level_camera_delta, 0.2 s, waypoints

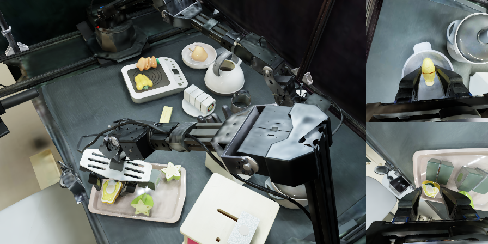R -171 700 374, -26 96 3, 95 27 -13, 46. L 286 694 521, 36 88 -31, -64 0 -77, 33. Camera 723, 0 77 64, 100 0 0

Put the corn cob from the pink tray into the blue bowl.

R500500500500500500476 L501499500500500500484
